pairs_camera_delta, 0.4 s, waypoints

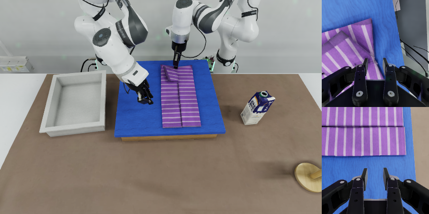R -47 -34 862, 41 53 74, 2 81 -59, 32. L 88 -238 1099, -3 58 81, 23 -79 57, 36. Camera 882, 1 -58 -81

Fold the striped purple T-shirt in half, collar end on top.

R: grip=+1 | L: position x=+2 y=+3 z=+1 rotation rx=-0.1 ry=+0.7 rz=-0.3 grip=-1
